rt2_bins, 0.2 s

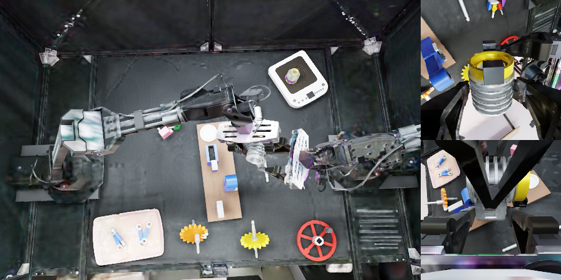R -22 -124 230, 4 73 -69, 93 -29 -24, 42. L -5 -102 268, -35 -40 -85, -14 -87 46, 55. Camera -158 24 1053, 23 -1 -97, -4 -100 0

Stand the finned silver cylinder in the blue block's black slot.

0 128 128 128 128 128 128 255 128 128 128 128 128 128 0
